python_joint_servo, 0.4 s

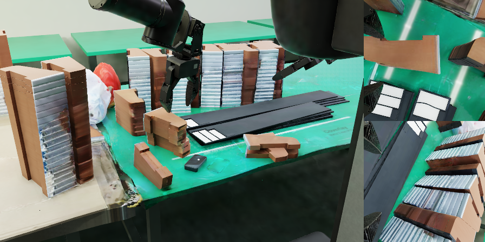R joints 4 -69 38 -119 -55 9 -14, 406 -216 169, 70 39 -60, 49 -87 0, 92. L joints -66 57 -101 -118 139 -3 68, 354 193 139, 16 5 -99, 32 -95 1, 73. Camera -537 591 524, 83 -38 -40, -42 -91 -1
right.servo_j([0.065, -1.209, 0.665, -2.074, -0.955, 0.153, -0.239])
right.gripper.move(0.092)
left.servo_j([-1.149, 0.999, -1.757, -2.054, 2.422, -0.047, 1.184])
left.gripper.move(0.073)

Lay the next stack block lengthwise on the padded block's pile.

left.servo_j([-1.166, 1.029, -1.767, -2.037, 2.392, 0.017, 1.146])
